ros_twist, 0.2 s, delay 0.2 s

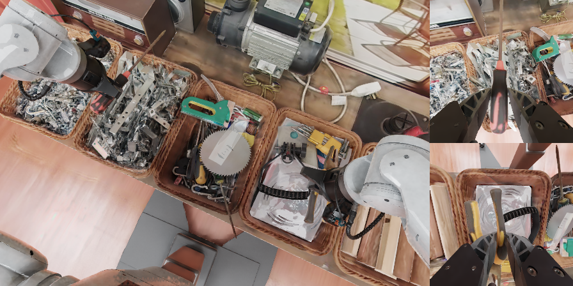R 356 -220 146, 0 12 -99, 4 99 11, 15. L 371 312 187, 25 -5 -97, -20 -98 0, 29. Camera 185 -38 779, 26 12 -96, 41 -91 0

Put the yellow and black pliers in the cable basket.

right_twist: {linear: {x: -0.007, y: 0.004, z: -0.096}, angular: {x: -0.01, y: 0.00, z: 0.02}}
right_gripper: {position: 0.000}
left_twist: {linear: {x: 0.000, y: 0.000, z: 0.000}, angular: {x: 0.00, y: 0.00, z: 0.00}}
left_gripper: {position: 0.000}
